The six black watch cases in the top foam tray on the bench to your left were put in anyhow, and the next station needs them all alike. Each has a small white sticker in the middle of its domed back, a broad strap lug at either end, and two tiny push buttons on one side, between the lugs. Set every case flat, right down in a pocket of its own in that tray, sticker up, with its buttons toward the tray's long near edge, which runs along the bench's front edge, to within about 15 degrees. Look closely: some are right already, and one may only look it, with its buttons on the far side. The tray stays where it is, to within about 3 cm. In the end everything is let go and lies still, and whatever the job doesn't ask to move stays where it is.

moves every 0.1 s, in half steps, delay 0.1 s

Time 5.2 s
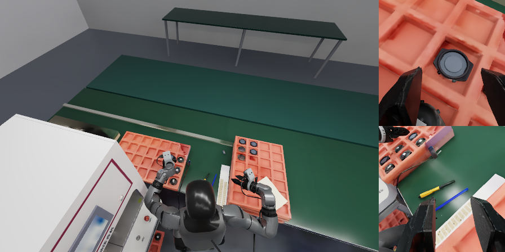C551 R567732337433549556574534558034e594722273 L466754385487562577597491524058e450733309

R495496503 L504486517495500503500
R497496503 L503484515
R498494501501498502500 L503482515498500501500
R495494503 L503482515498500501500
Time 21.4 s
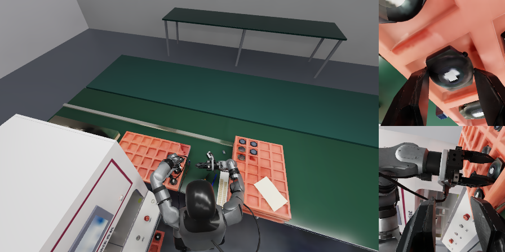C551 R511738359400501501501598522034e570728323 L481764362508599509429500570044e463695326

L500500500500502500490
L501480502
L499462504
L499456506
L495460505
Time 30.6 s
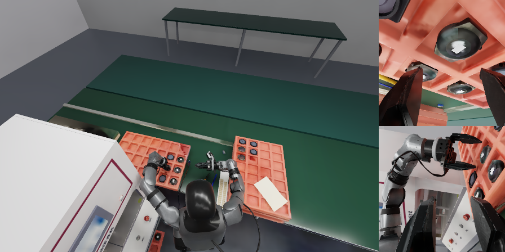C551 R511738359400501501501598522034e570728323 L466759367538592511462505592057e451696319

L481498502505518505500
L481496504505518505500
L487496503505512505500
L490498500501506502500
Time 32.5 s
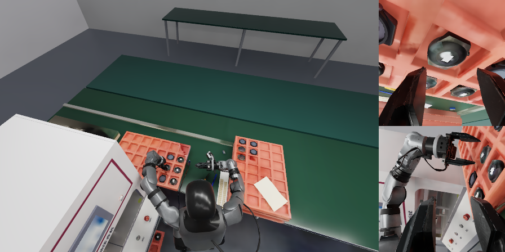C551 R511738359400501501501598522034e570728323 L463759368537592510474500597049e452698320

L501522496e510504509
L503524497e510506509
L500516498
L499506504
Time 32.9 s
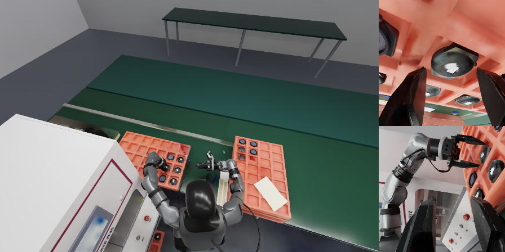C551 R511738359400501501501598522034e570728323 L463762367537593507476502597049e453699321

L500510502
L500510500
L500508498
L502506499
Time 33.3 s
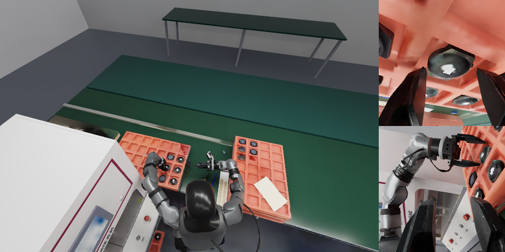C551 R511738359400501501501598522034e570728323 L463763368537593509475501597049e454699322

L500508498
L500506498
L500504498
hold
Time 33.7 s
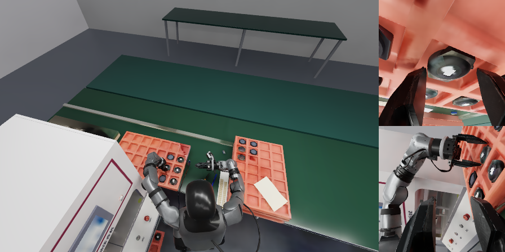C551 R511738359400501501501598522034e570728323 L463763368537593509475501597049e454699322

hold
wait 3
L500502498500500500483
L500502500500500500483
L500500498500500500489
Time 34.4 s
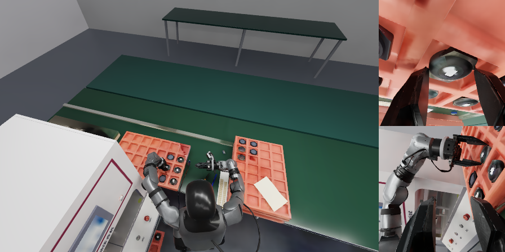C551 R511738359400501501501598522034e570728323 L463763368537593508475501597044e454699322

L500500498500500500490
L500502498498500501490
L500480502
L499460506
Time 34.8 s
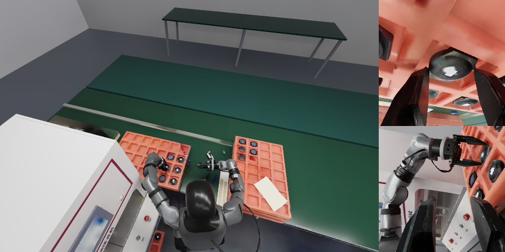C551 R511738359400501501501598522034e570728323 L463763368537593508475502597044e454699322

L499454504
L501456506
L500476502
L500494500
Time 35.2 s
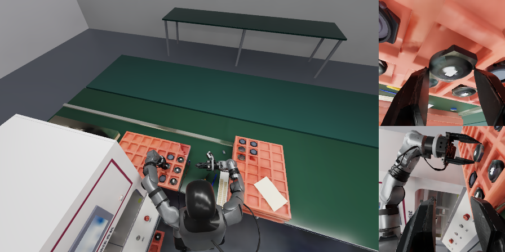C551 R511738359400501501501598522034e570728323 L463758368537593507475503597044e454696321

L509496506505484505490
L518492510508470510490
L520488509507460514490
L515492506506458516490
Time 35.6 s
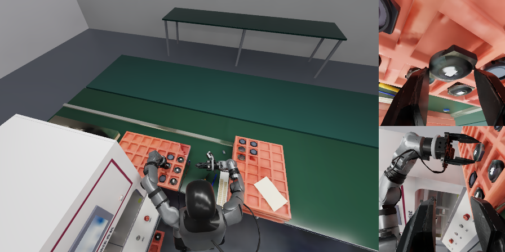C551 R511738359400501501501598522034e570728323 L465757369531594515462498593044e455692320

L505496503494426507490
L504496501484398496490
L504492501482376488490
L508486502483372484490e502516509
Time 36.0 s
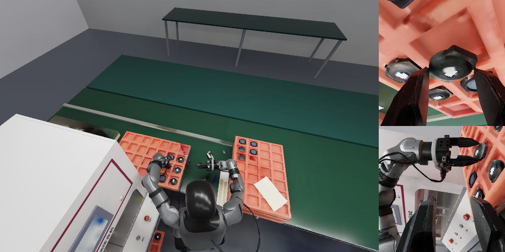C551 R511738359400501501501598522034e570728323 L465758369517596523420500559044e456690320

L508488500486372482490e489524502
L510490494487372478490
L517484498493374476490
L516488500496372474490
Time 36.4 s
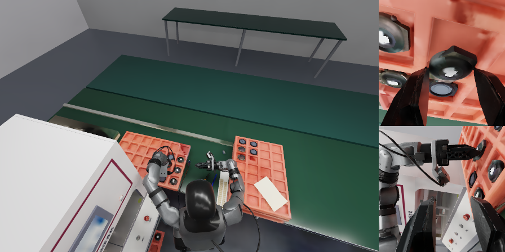C551 R511738359400501501501598522034e570728323 L465757369504596527401508485044e455692320

L514494495501408494490
L502496490505446514490
L490490491509474531490
L482484496513484534490
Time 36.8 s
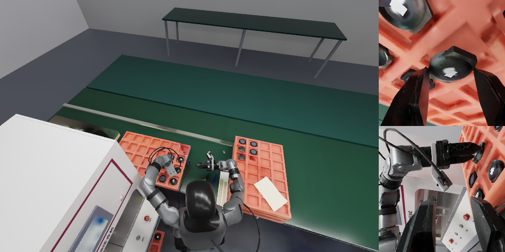C551 R511738359400501501501598522034e570728323 L465758368491596527416507447044e452691318

L477482493507476522490e493498494
L475478492502468509490e490502491
L481474495502462499490
L480480489499460496490
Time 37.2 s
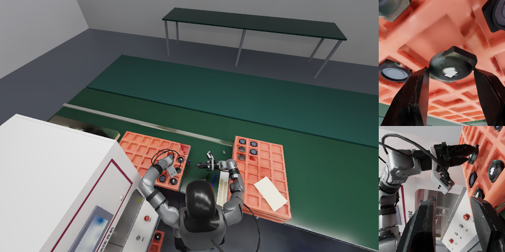C551 R511738359400501501501598522034e570728323 L459756365473593524427497431044e451690317

L478484489501458496490
L480486489501456496490
L480486489502456499490
L480488489502456499490
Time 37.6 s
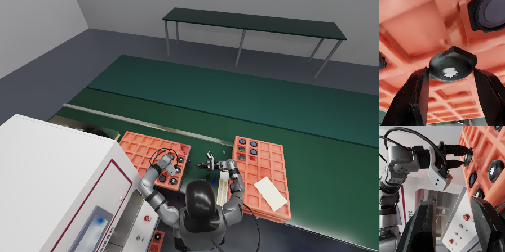C551 R511738359400501501501598522034e570728323 L454755362468594514449495414044e450690316

L478490489502458499490
L477492486502458499490
L475496486504456499490
L473500485504454501490
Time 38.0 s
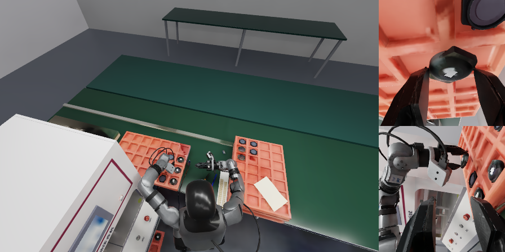C551 R511738359400501501501598522034e570728323 L450754360465593506472496404044e450691316

L473504483504454501490
L473506483503456503490
L475506486503460503490
L476506488503464503490
